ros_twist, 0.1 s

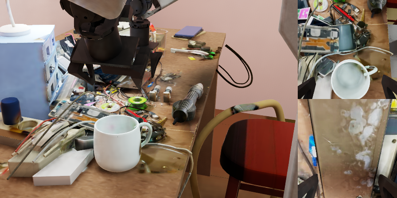R 533 -282 25, 1 0 -100, 100 4 1, 80. L 415 162 171, 5 -53 -85, -100 -8 -1, 89. Camera 124 810 439, 30 -87 -40, -94 -33 0

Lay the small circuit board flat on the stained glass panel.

right_twist: {linear: {x: -0.008, y: 0.002, z: 0.055}, angular: {x: 0.00, y: 0.00, z: 0.00}}
right_gripper: {position: 0.087}
left_twist: {linear: {x: 0.000, y: 0.000, z: 0.000}, angular: {x: 0.00, y: 0.00, z: 0.00}}
left_gripper: {position: 0.089}
